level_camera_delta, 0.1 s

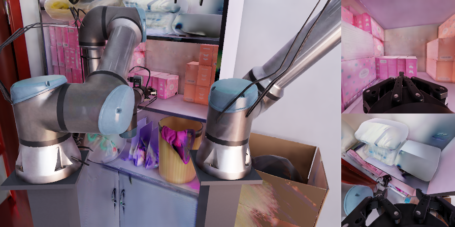R 58 -77 952, -7 85 52, 100 3 9, 88. L -91 310 1194, 25 5 97, 97 0 -25, 0. Camera 373, 2 35 94, 100 -5 0

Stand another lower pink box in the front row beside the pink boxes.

L546520527499498500500
